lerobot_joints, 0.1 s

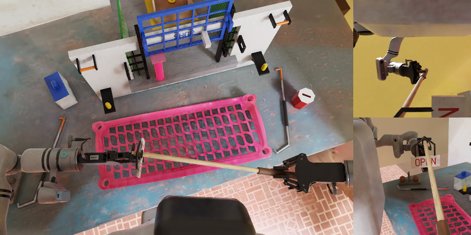R joints -3 68 -70 -90 -49 -106 103, 188 -217 323, 2 89 -46, 100 -6 -7, 16. L joints 3 -84 94 82 38 92 9, 212 130 323, 6 -100 0, 1 0 -100, 55. Camera 117 27 992, 29 1 -96, 3 -100 0
{"right_j1.pos": -3.2, "right_j2.pos": 68.3, "right_j3.pos": -70.3, "right_j4.pos": -89.6, "right_j5.pos": -49.1, "right_j6.pos": -105.6, "right_j7.pos": 103.3, "right_grip.pos": 25, "left_j1.pos": 2.6, "left_j2.pos": -83.6, "left_j3.pos": 93.7, "left_j4.pos": 82.2, "left_j5.pos": 38.2, "left_j6.pos": 92.3, "left_j7.pos": 9.3, "left_grip.pos": 86}

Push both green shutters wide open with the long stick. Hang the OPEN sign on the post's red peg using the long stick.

{"right_j1.pos": -3.2, "right_j2.pos": 68.3, "right_j3.pos": -70.3, "right_j4.pos": -89.6, "right_j5.pos": -49.1, "right_j6.pos": -105.6, "right_j7.pos": 103.3, "right_grip.pos": 0, "left_j1.pos": 1.5, "left_j2.pos": -81.6, "left_j3.pos": 92.5, "left_j4.pos": 75.4, "left_j5.pos": 36.9, "left_j6.pos": 98.2, "left_j7.pos": 11.6, "left_grip.pos": 87}
